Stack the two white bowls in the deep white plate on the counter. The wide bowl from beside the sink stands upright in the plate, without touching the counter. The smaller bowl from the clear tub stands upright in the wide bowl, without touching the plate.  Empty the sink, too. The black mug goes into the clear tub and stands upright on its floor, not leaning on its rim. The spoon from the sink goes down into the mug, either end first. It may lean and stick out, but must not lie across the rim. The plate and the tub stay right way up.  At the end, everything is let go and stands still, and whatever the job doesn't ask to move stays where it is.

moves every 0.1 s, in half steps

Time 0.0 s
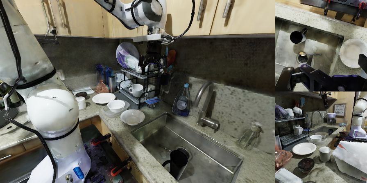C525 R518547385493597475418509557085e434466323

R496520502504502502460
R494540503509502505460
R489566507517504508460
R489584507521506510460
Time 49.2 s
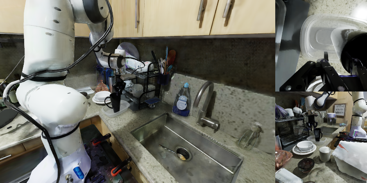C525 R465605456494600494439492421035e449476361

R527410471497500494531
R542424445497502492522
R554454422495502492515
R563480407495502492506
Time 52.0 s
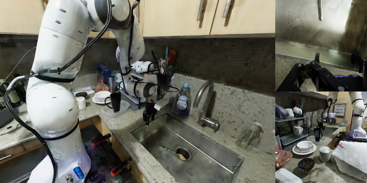C525 R528638404506599492437497423062e472484359

R577570464495494494500
R577574466495494494500
R577576466495494494500
R577576468495494494500
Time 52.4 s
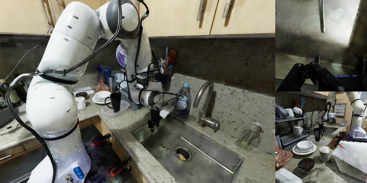C525 R536647398507599491437498422062e480491361

R577578468495494494500
R575578468495494494500
R575580466495494492500
R571576468495494494500
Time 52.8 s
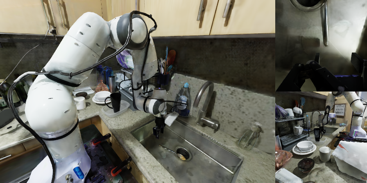C525 R545658393509599491437499422062e487499364

R558560476495494494500
R552552480497492494500
R546544483497492494500
R542540483496494496500
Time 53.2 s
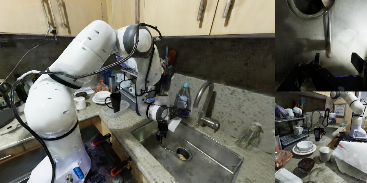C525 R550665391511599491437500422062e492506365

R538536482496494496500
R535530486496494496500
R529526487496494496500
R525524489496494496500
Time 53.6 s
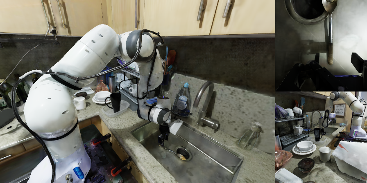C525 R553669389511599490437500422062e494510366

R523524490498494496500
R523524490498494496500
R523524490496494496500
R521522490496494496500
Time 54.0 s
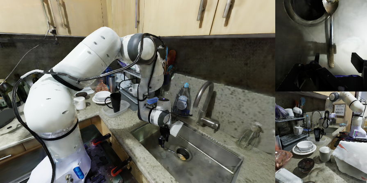C525 R554672388512599490438500422062e495512366

R519516492496494496500
R517510492496494498500
R515506494496494498500
R515504494496494498500
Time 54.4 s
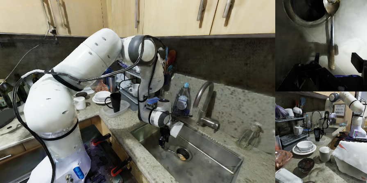C525 R554673388512599490438500422062e496514367

R515504492496494498500
R513504493496494498500
R511504493
R507504493
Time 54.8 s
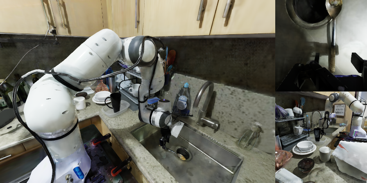C525 R556673388513599490440500420062e496514366

R504502496
hold
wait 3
R496510500
R494520503
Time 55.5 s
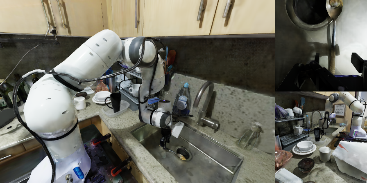C525 R556674387513599489440499420062e496515367

R496530504
R496538504
R499534506
R499528508
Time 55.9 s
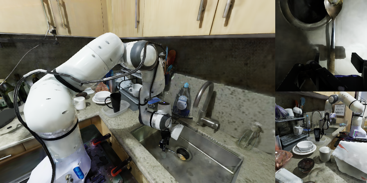C525 R555678387512599488440498420062e497518367

R501518510
R501510510
R501504510
R501502510
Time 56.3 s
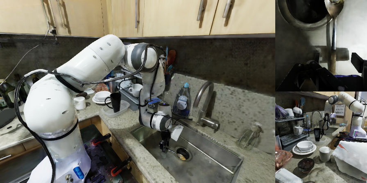C525 R556680387512599488440498420062e498520368

R499500510504502498460
R499498510504502498460
R499498508502500498460
R499500506502500498460
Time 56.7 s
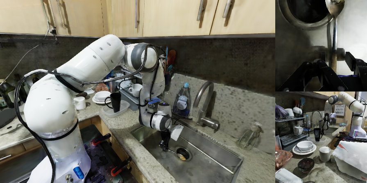C525 R556680387513599488440498420037e498520368

R499500506502500498460
R500500504502500498468
R498500500502500498476
R498500498502500500485
